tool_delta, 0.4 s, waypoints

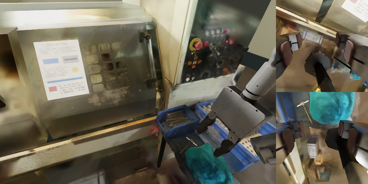R 338 560 352, -11 99 5, 29 8 -95, 101. L -504 308 294, 0 95 31, 78 -20 60, 102. Base. Camera 797, 0 60 80, 100 0 0

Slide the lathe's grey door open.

R501500499500500500500 B513485522
